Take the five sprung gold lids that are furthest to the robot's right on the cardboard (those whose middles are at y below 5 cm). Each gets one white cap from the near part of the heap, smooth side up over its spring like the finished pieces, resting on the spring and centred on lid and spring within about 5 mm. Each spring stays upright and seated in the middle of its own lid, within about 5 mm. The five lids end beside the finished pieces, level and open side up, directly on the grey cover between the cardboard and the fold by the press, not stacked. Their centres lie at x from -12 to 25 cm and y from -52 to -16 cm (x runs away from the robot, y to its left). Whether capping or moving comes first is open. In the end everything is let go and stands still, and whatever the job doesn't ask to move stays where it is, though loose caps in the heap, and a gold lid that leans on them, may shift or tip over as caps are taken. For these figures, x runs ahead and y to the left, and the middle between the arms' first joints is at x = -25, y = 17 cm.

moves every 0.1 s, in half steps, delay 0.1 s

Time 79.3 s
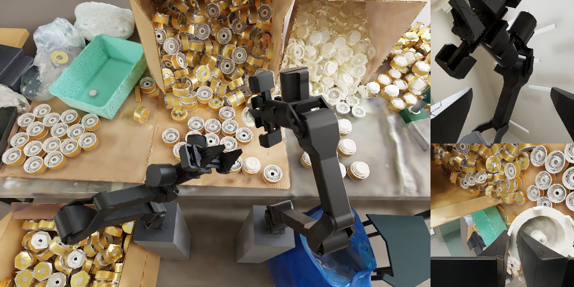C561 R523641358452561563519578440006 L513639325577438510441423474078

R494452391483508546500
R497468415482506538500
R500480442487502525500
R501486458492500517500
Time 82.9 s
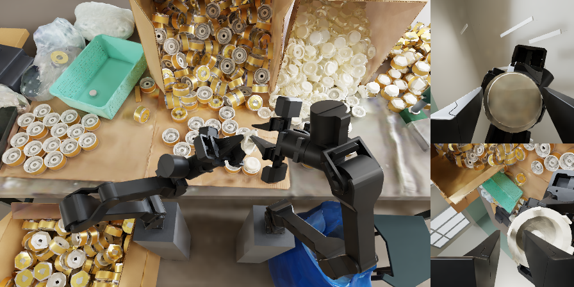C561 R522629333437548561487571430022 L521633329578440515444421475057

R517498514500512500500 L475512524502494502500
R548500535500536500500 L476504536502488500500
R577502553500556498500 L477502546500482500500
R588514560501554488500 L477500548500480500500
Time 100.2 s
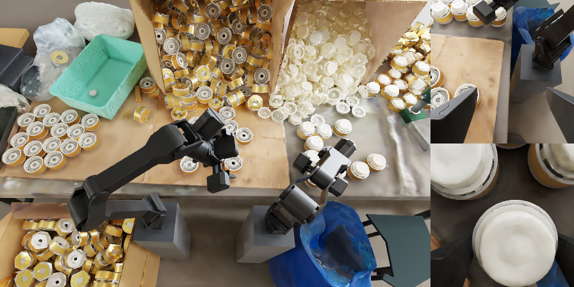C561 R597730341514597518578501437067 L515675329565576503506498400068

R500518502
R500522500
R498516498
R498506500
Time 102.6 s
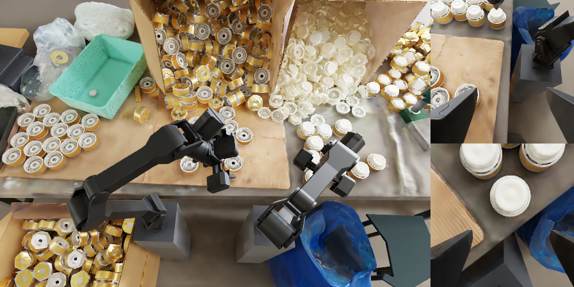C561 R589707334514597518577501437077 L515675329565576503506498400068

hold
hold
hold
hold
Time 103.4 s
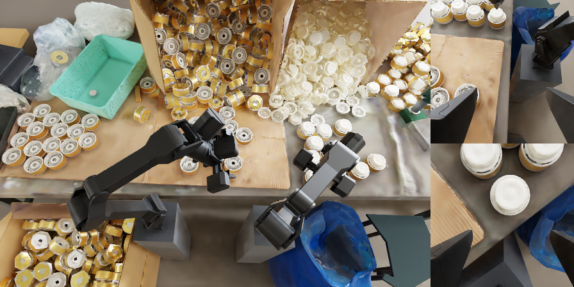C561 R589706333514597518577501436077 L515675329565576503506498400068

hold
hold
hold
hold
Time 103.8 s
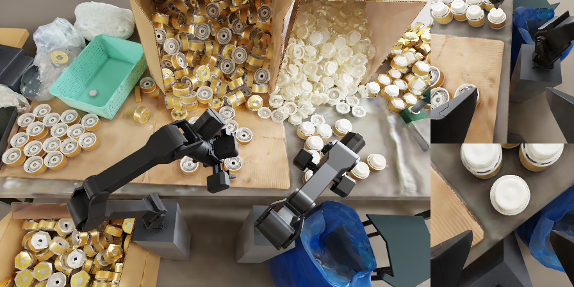C561 R589706333514597518577501437077 L515675329565576503506498400068

hold
hold
hold
hold
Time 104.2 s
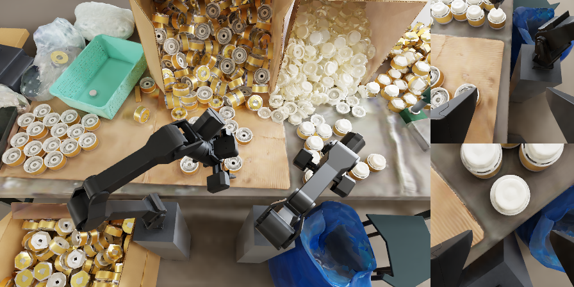C561 R589706333514597518577501437077 L515675329565576503506498400068

done
